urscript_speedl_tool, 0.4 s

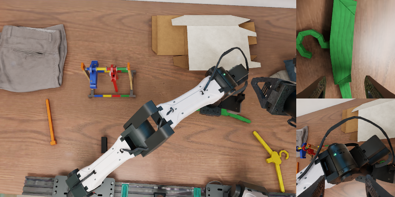R 260 545 203, -38 65 66, 88 46 6, 43. L 214 880 238, 9 100 -4, -15 -3 -99, 42. Camera 921, 0 96 30, 100 0 0

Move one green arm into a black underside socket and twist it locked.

speedl(in_tool([0.000, 0.000, 0.000, 0.00, 0.00, 0.00]), a=5) # right
rq_move(135) # right
speedl(in_tool([0.000, 0.000, 0.027, 0.00, -0.08, 0.01]), a=5) # left
rq_move(142) # left
